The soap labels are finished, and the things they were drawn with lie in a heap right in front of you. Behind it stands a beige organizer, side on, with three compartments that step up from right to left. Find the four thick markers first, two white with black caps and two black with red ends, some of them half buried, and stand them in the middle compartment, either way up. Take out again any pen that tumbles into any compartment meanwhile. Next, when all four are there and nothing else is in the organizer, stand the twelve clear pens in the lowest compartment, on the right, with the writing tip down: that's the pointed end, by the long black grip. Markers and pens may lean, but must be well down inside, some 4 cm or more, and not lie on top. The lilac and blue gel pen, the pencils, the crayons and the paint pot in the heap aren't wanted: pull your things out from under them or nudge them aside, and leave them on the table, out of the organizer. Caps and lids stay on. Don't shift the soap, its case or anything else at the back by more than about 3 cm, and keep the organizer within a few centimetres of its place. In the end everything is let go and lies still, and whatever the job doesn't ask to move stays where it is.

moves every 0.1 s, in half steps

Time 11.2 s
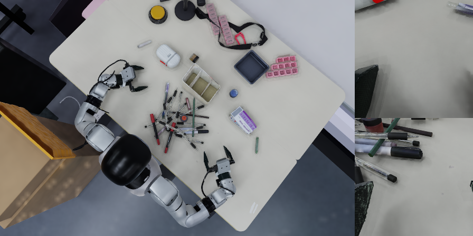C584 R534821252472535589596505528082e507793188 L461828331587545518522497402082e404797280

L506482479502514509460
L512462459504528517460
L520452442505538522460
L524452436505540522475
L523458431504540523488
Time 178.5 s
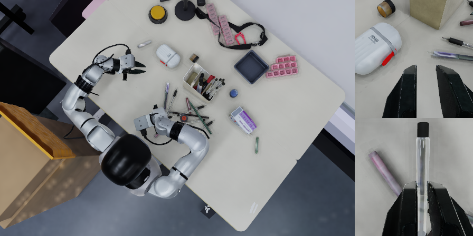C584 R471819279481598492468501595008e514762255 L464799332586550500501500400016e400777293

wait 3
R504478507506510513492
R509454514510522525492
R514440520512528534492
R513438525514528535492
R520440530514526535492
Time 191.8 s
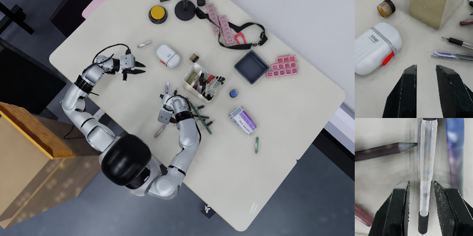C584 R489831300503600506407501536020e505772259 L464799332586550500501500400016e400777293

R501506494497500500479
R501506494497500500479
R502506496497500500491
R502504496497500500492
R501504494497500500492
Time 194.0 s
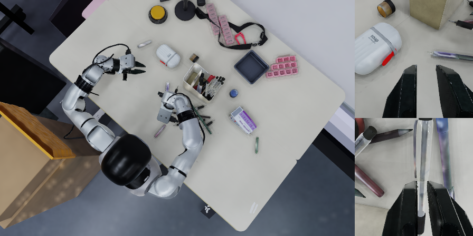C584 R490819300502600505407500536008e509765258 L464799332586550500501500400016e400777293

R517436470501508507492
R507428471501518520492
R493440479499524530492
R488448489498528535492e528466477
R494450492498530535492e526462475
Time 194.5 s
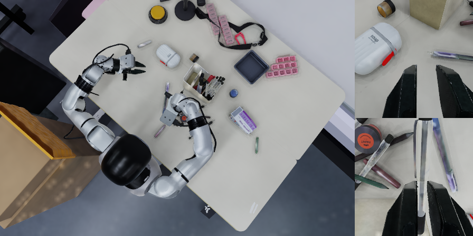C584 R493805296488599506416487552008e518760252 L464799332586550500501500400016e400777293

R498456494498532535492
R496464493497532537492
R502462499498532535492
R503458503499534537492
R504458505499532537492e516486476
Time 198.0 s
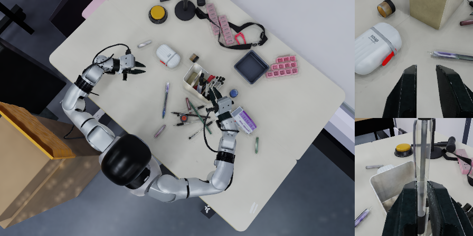C584 R528784310463515592593508536008e531770224 L464799332586551500501500400016e400777293

R507540496
R502546493
R499556493
R499558493
R498554494
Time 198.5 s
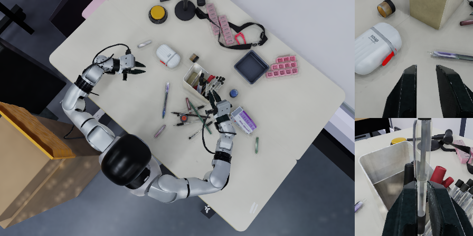C584 R529796310466512593594510533008e529777224 L464799332586551500501500400016e400777293

R498546494
R499530496
R499526496
R498526494
R498528494
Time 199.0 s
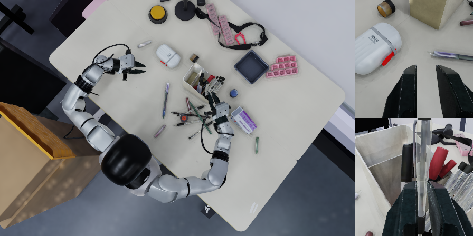C584 R529802309467512593594509533008e528781225 L464799332586551500501500400016e400777293

R498524494
R498524494
R495524494
R495524494
R493520495
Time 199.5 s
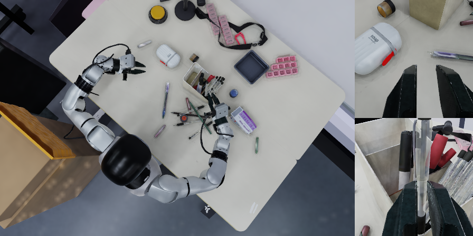C584 R529805309467512594594509532008e527783226 L464799332586551500501500400016e400777293

R495516497
R495512497
R495510497
R493508495
R493508495
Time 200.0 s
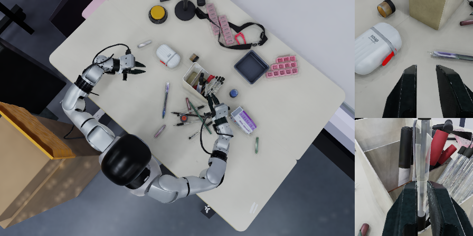C584 R529806309467512594594508532008e527783226 L464799332586551500501500400016e400777293

R495506497
R497506497
R499504498
hold
hold
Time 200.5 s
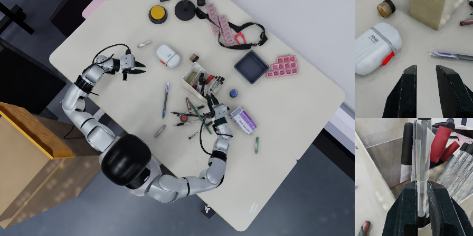C584 R528807308466513593594508533008e526783226 L464799332586551500501500400016e400777293

hold
R500500500500500500514
R500500500500500500508
R500500500500500500505
hold
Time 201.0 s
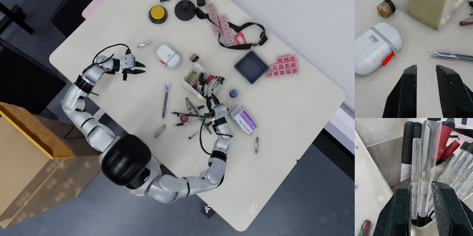C584 R528807308466513593594508533016e527783225 L464799332586551500501500400016e400777293

hold
hold
R511486475
R519474451
R515470443497494497507
R504468455498490494507
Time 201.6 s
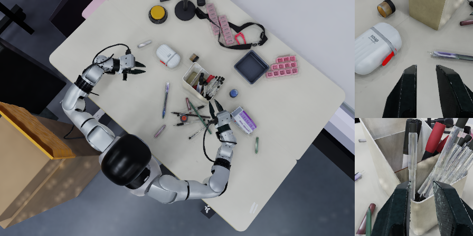C584 R531805300465517592594506535020e529780219 L464799332586551500501500400016e400777293

R493480472494482484500
R487490482491476476500
R483502486484470469500
R486510483482472468500
R487512482482472468500
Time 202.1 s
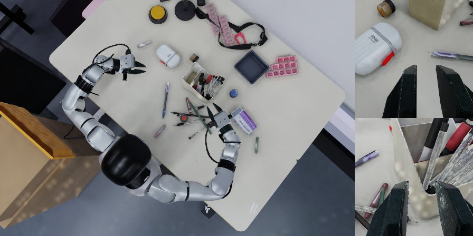C584 R528803296452532582585493553022e531773218 L464799332586551500501500400016e400777293

R485512482483472467500
R485514482483472467500
R483514480482472466500
R483514480483472467500
R485516479483472467500
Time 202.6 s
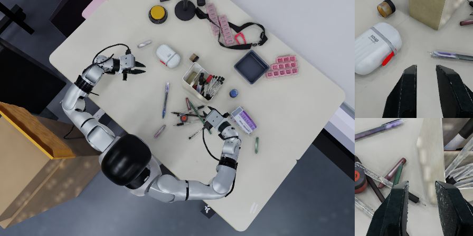C584 R524805292446554564567481572022e532768220 L464799332586551500501500400016e400777293

R486518480483472467500
R487516482482472466500
R489518481482472466500
R487518482483472467500
R487520482483472467500
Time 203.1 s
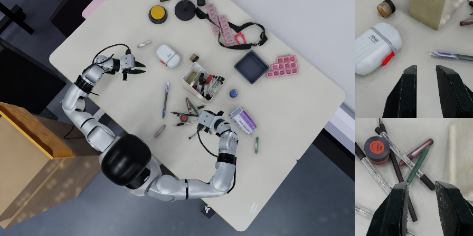C584 R520809287449575543543478588022e532764223 L464799332586551500501500400016e400777293

R486520483483472467500
R487520485483472467500
R489520486483472467500
R491520486483472467500
R494520487483472467500e496502524
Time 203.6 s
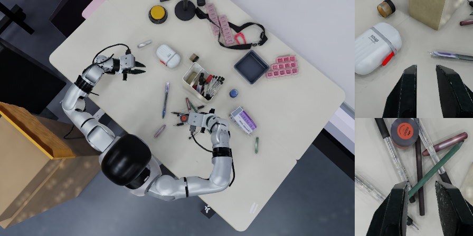C584 R517813283462590522517483597022e532761227 L464799332586551500501500400016e400777293

R497522487483472467500e493504526
R498518494485472466500
R503508500492484475500
R503510497492486478500
R505512496491484479500
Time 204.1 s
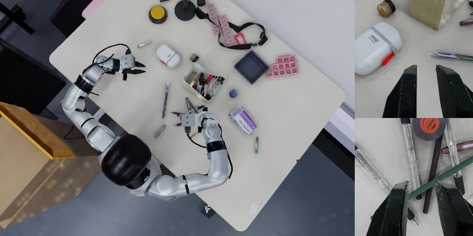C584 R516817282477597508497491600022e530761232 L464799332586551500501500400016e400777293

R504512499491482479500
R504512499489482478500
R506514501490480475500
R507512502491482476500
R508508501496492485500
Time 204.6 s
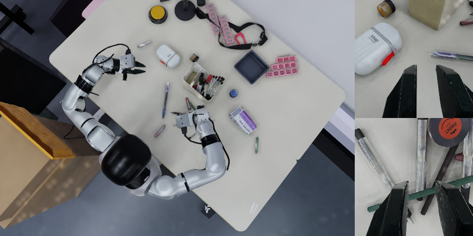C584 R515820281492600497480501598022e528761238 L464799332586551500501500400016e400777293

R510500502499498493500
R508498504
R507498505
R504496505
R507496505
